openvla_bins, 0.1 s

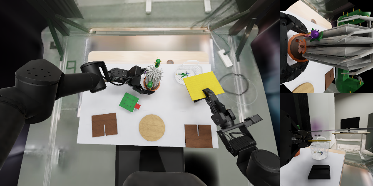R 315 -6 580, -32 -86 40, 8 40 91, 4. L 88 -53 691, 88 15 44, -7 98 -18, 95. Camera 729, -3 -19 -98

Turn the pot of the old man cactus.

128 128 128 128 128 128 0 128 126 125 128 126 120 128
